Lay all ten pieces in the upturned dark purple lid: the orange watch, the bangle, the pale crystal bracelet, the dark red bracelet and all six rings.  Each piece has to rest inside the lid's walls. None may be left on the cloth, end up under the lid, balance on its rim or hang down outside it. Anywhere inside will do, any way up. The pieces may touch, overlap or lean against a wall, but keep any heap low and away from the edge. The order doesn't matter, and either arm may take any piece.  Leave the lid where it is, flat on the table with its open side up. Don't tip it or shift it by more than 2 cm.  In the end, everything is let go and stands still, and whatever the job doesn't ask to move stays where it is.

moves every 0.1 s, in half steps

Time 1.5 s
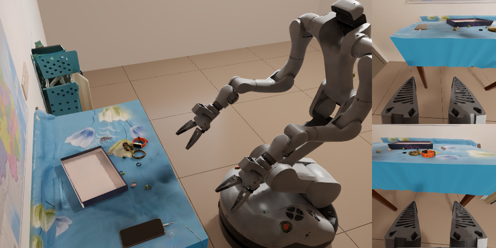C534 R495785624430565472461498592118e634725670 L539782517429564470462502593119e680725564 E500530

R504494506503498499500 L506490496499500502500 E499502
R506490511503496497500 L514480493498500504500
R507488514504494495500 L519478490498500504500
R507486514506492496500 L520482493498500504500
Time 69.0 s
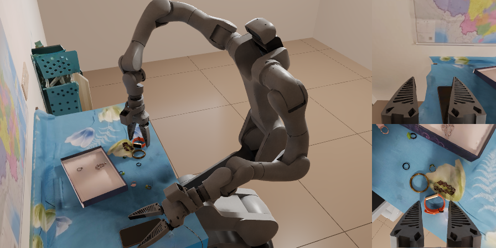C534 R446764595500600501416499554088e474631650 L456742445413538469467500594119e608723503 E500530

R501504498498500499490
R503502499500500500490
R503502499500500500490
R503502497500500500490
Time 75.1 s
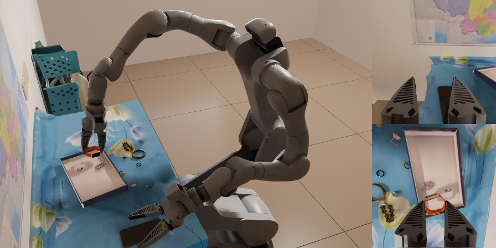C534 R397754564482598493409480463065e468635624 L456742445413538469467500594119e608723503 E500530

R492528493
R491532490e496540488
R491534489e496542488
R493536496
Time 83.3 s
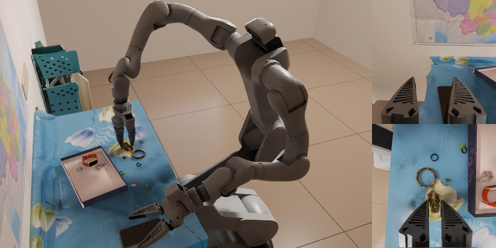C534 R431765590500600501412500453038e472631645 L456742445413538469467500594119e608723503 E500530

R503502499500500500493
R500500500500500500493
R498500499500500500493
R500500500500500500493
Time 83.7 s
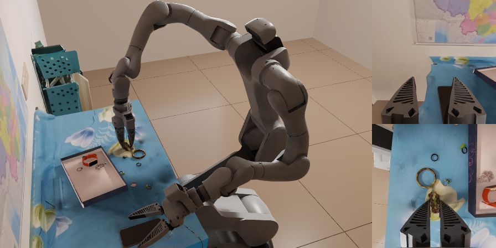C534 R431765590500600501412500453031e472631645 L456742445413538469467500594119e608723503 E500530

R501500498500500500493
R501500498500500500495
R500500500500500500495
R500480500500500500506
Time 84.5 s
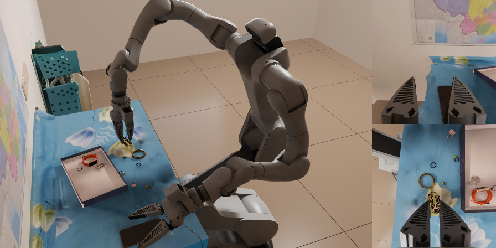C534 R431754586501600500412501453030e473627646 L456742445413538469467500594119e608723503 E500530

R485484499
R494496504
R495496503
R495498503
R495498503
R495498503
hold
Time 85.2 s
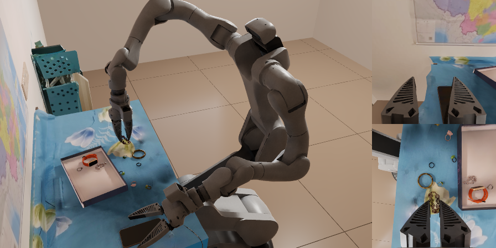C534 R430753587500600501412500453030e473627646 L456742445413538469467500594119e608723503 E500530

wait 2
R492500491497502501500
R486500480497506501500
R484502473497508503500
R487506475497506503500
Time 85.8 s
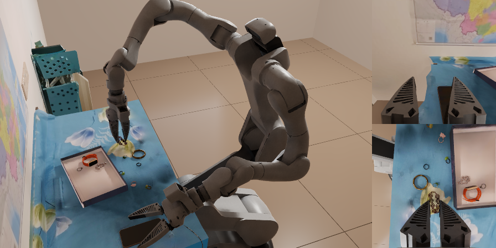C534 R426752583498600499410497456030e473627644 L456742445413538469467500594119e608723503 E500530

R487506475497506501500
R487506475497506501500
R493506483
R493506483497504501500
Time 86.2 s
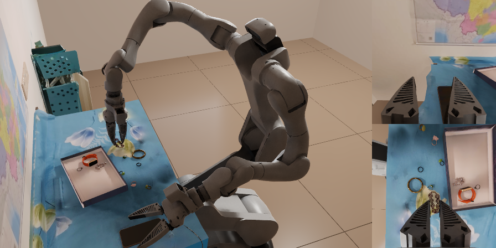C534 R423752579496600497409495459030e472629641 L456742445413538469467500594119e608723503 E500530

R489504475497506501500
R488504473497506501500
R487506475497506501500
R487506475497508503500
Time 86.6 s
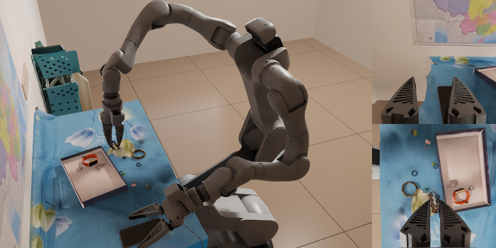C534 R420752575494600496407493463030e471630639 L456742445413538469467500594119e608723503 E500530

R487506475497508503500
R487506475497506501500
R489506477497504501500
R491506476497506501500
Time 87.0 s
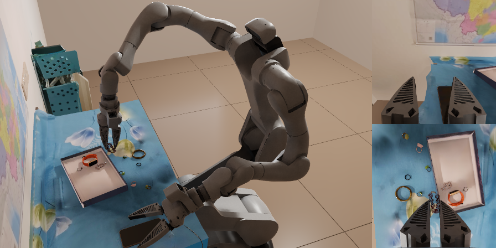C534 R417752570491599494406490467030e470631636 L456742445413538469467500594119e608723503 E500530

R489506475496506501500
R487506475497506501500e494522487
R488508473497506503500
R491510478497506501500
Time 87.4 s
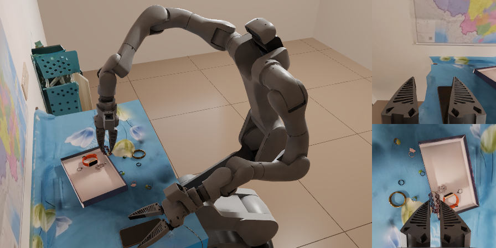C534 R413751565488599492405486472030e469635633 L456742445413538469467500594119e608723503 E500530

R489508477497506501500
R488506473497508501500
R491508476497506501500
R491508478497506501500
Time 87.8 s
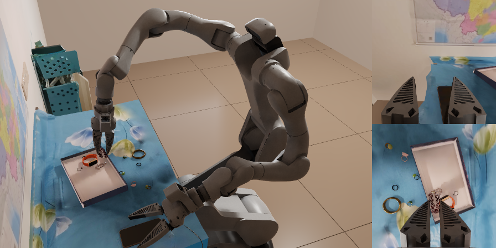C534 R409751561486599491404484477030e468637629 L456742445413538469467500594119e608723503 E500530

R489506475497506501500
R488506473497506503500
R488508473497506503500
R490508473497506501500
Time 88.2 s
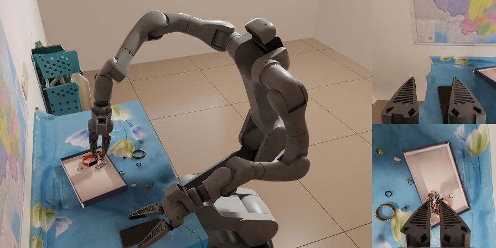C534 R406751556483598490404481481030e468638626 L456742445413538469467500594119e608723503 E500530

R488506473496506501500
R488506473496506501500
R491508478497506501500
R491510476497506501500
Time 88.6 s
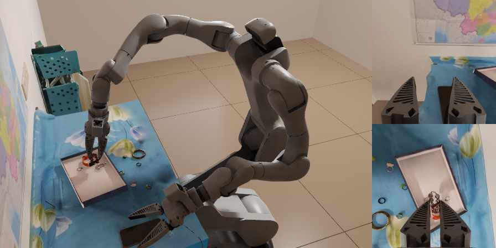C534 R403751552481597488403479485030e467641622 L456742445413538469467500594119e608723503 E500530

R490512473497508503500
R490514473497508503500
R492514474497506501500
R490514473496508501500
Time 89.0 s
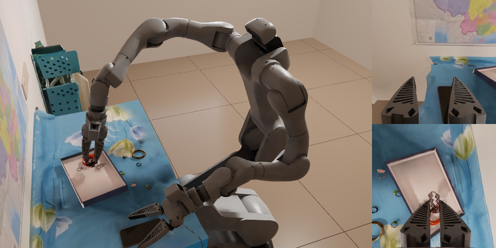C534 R399752546478597487403476491030e467644618 L456742445413538469467500594119e608723503 E500530

R488514473495508503500
R489514475497508503500
R498512482
R502520488
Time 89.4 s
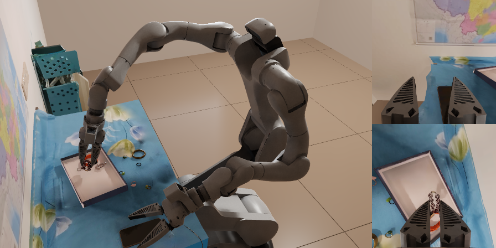C534 R396753543475596486404474496030e468647614 L456742445413538469467500594119e608723503 E500530

R501530490
R501536485e503536486
R501536485
R505540491
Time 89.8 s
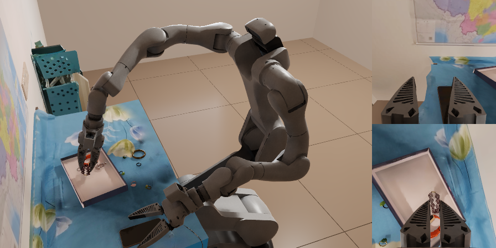C534 R395759541475596486404474496030e468652611 L456742445413538469467500594119e608723503 E500530

R505530491
R506520494
R506512496498500499514
R504508495498500499513
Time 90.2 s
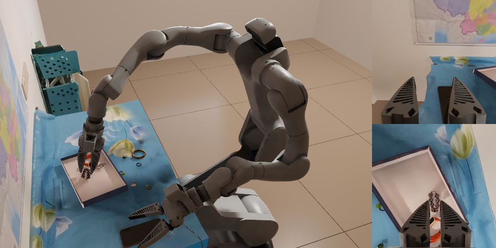C534 R395761541475596486404474496034e469654611 L456742445413538469467500594119e608723503 E500530

R506508496499500497509
R508506496
R508506496
R506504496
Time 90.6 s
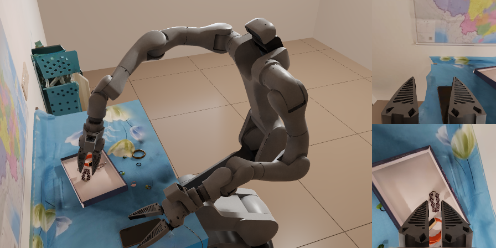C534 R395762541475596486403475497041e469655610 L456742445413538469467500594119e608723503 E500530

R511476504
R521446512
R517446518502502501540
R514466520503506499540
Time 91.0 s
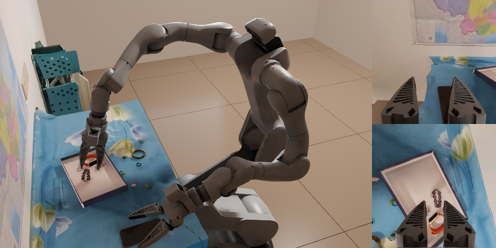C534 R399756542476596486403475496058e468649615 L456742445413538469467500594119e608723503 E500530

R519482519501508496524
R519484519501508496506
R519484519501508496500
R518482517501506496500
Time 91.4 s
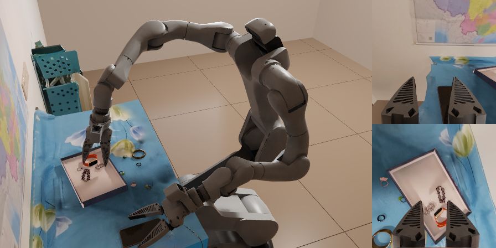C534 R404754545479597488402479501080e467647617 L456742445413538469467500594119e608723503 E500530

R509486511
R511490512501504498500e499502510
R518494515501508498500e498504512
R523502527503508497500
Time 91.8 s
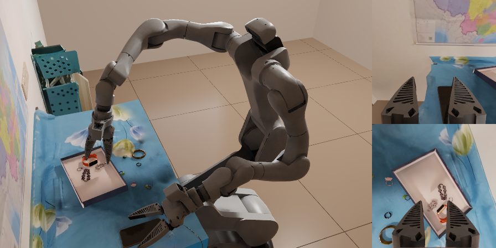C534 R407751547480597489402480505080e467646619 L456742445413538469467500594119e608723503 E500530

R526502524504508495500
R523498520501508496500
R523496518501506496500
R524498523504506495500
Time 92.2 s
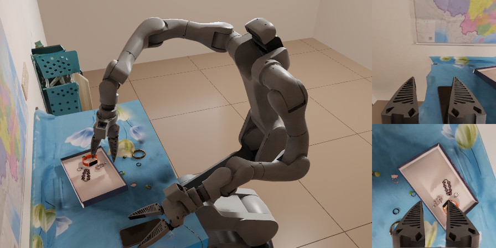C534 R413752552483598491402484509080e467646622 L456742445413538469467500594119e608723503 E500530

R513496513
R511496512501504498500
R518496515501506498500e501482511
R523498520501506496500e500478513
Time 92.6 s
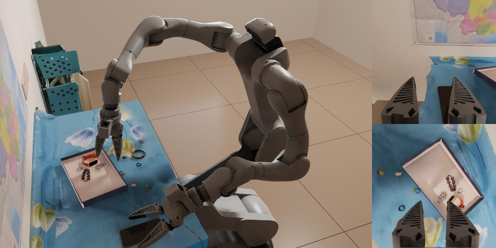C534 R418753555485599493402486513080e467645623 L456742445413538469467500594119e608723503 E500530

R518492517501506498500
R518494517501506498500
R521496520503506497500
R523498520503506497500
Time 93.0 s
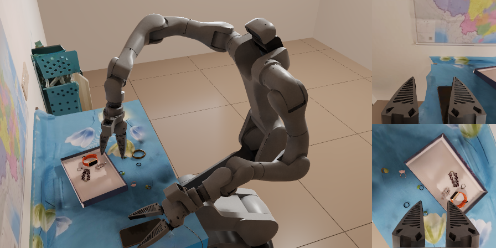C534 R422752558487599494402488517080e467643626 L456742445413538469467500594119e608723503 E500530

R514498513e502476507
R514500515501504496500e502470507
R510488508498504499500
R517492512501506498500
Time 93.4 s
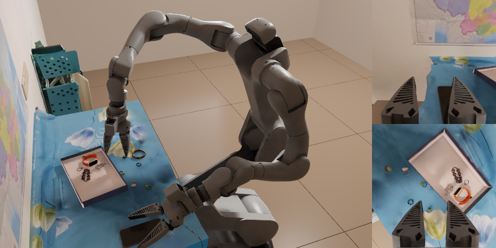C534 R426753560489599495402490520080e467640627 L456742445413538469467500594119e608723503 E500530

R521496518501506496500
R521496518501506496500e503478510
R523498520501506496500e503472510
R516492514500504500500
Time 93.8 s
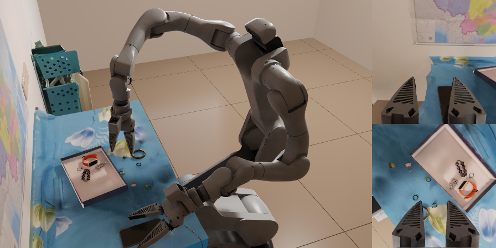C534 R431753564492600497403493524080e468638629 L456742445413538469467500594119e608723503 E500530

R508492507
R511496512503504499500
R518498517503506497500e503478503
R523498520501506496500e504472506
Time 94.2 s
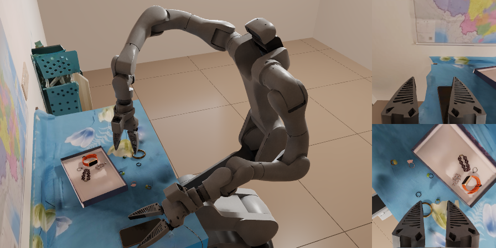C534 R435754567494600498404495527080e468635631 L456742445413538469467500594119e608723503 E500530

R515492511501504498500
R515492511501504498500
R516496516501506498500
R515498518
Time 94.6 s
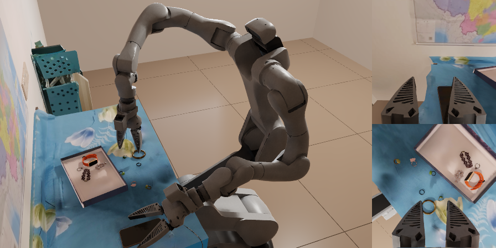C534 R439753569496600498405497530080e469633633 L456742445413538469467500594119e608723503 E500530

R514498515503504499500e504478501
R511498512e503474497
R503492503500502500500
R507494504
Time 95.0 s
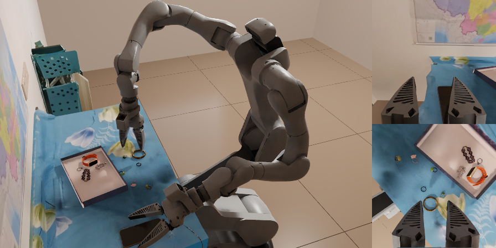C534 R442753571497600499405498532080e470630633 L456742445413538469467500594119e608723503 E500530

R508498509501502498500
R508498509
R508498509501504498500
R508498509e503482499
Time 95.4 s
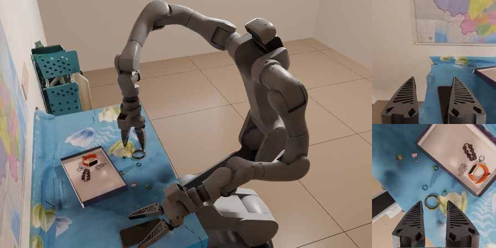C534 R444753573499600500406499534080e470630634 L456742445413538469467500594119e608723503 E500530

R506498508e503480497
R504494499
R505496504500502500500
R506498506
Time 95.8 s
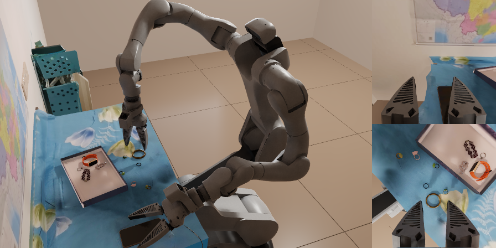C534 R445753574499600500406499535080e470627635 L456742445413538469467500594119e608723503 E500530

R504498508501502498500
R506498506
R505498510503504499500
R505498510
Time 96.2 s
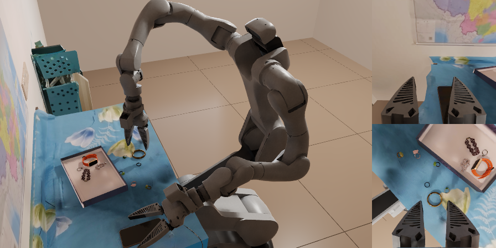C534 R447753574500600500407500536080e470627635 L456742445413538469467500594119e608723503 E500530

R500498506
R498498506e503488499
R501498504e503488499
R499494497
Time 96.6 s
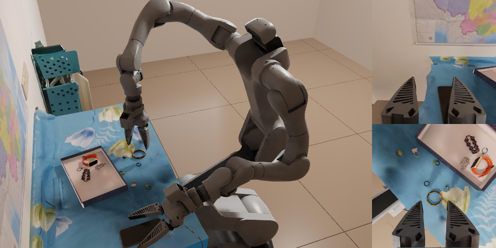C534 R447753575500600501407500537080e471626635 L456742445413538469467500594119e608723503 E500530

R498496499
hold
hold
hold
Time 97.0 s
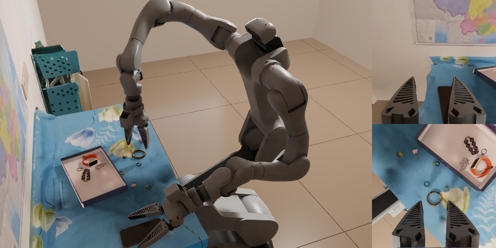C534 R447753575500600501407500537080e471626635 L456742445413538469467500594119e608723503 E500530

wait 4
R500512500
R501524498
R503534499
R502532501
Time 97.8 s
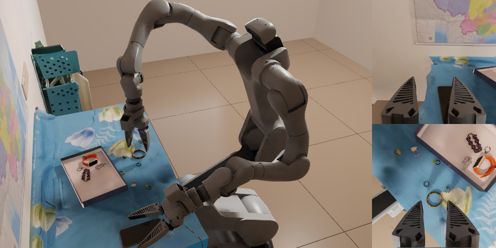C534 R447756575500600501407500537080e470627634 L456742445413538469467500594119e608723503 E500530

R500532500
R498532499
R500532500
R500528500
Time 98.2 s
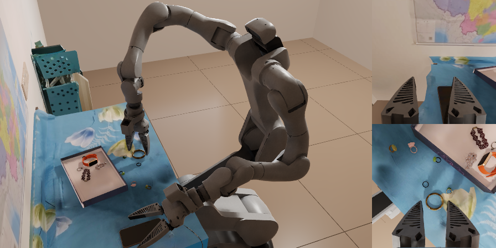C534 R447762575500600501407500537080e469631634 L456742445413538469467500594119e608723503 E500530

R500524500
R500518500
R500512500
R500508500500500500495
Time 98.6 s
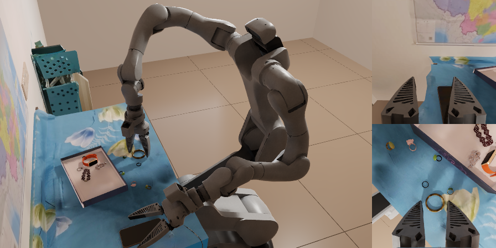C534 R448764575500600501407500537080e469632633 L456742445413538469467500594119e608723503 E500530

R498506499500500500495
R498504499500500500490
R500504500498500499490
R500504500498500499490
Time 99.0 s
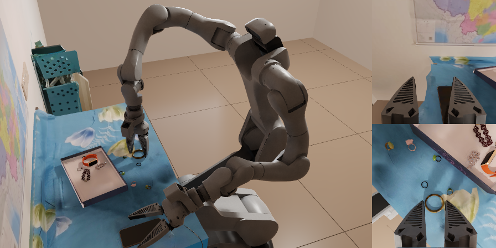C534 R447765575500600500407500536066e469633633 L456742445413538469467500594119e608723503 E500530

R502504501500500500490
R503502499500500500490
R503502499500500500490
R503500499500500500495
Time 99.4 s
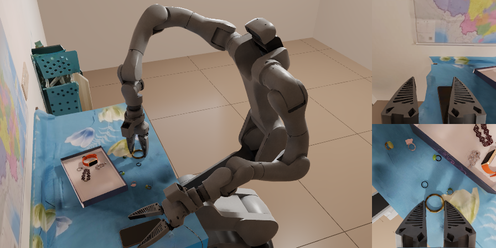C534 R447765575500600500407500536061e469633633 L456742445413538469467500594119e608723503 E500530

R503500499500500500495
R501480498500500500495
R501460498500500500505
R489438488e505476504
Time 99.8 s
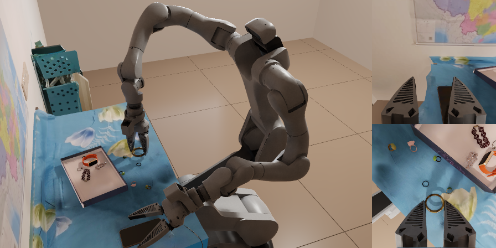C534 R447760575500600501407500536061e469631633 L456742445413538469467500594119e608723503 E500530

R481426476e504474493
R484452486
R492480493
R499494497
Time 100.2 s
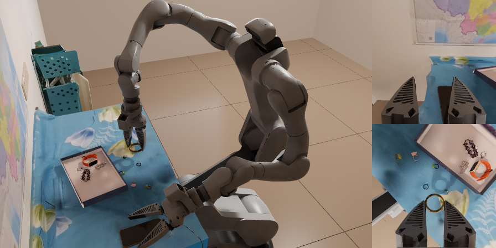C534 R445754573500600501407500536061e470628632 L456742445413538469467500594119e608723503 E500530

R499494497
R499494497
R499494497
R499496497
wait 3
R492500491
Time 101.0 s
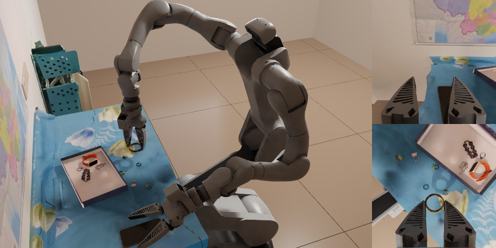C534 R445753572500600501407500536061e470628632 L456742445413538469467500594119e608723503 E500530

R485500482497500501500
R482504479
R482506477499500502500
R481506476499500504500
